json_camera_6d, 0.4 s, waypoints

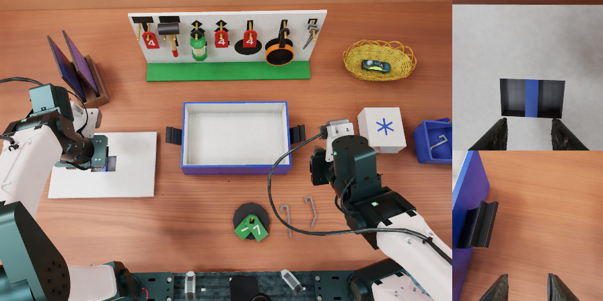R 217 -2 741, -5 -44 90, 99 -15 -2, 30. L -299 16 764, -3 18 98, 100 -2 3, 33. Camera 795, -1 -32 -95
{"right": {"position": [0.217, -0.002, 0.741], "rotation": [-0.139, -0.885, -0.444, 0.989, -0.146, -0.018], "gripper": 0.030}, "left": {"position": [-0.299, 0.016, 0.764], "rotation": [-0.025, -0.983, 0.180, 0.999, -0.019, 0.032], "gripper": 0.033}}

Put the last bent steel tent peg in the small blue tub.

{"right": {"position": [0.211, 0.095, 0.697], "rotation": [-0.153, -0.985, -0.076, 0.983, -0.160, 0.090], "gripper": 0.030}, "left": {"position": [-0.299, 0.016, 0.764], "rotation": [-0.024, -0.983, 0.181, 0.999, -0.018, 0.032], "gripper": 0.032}}
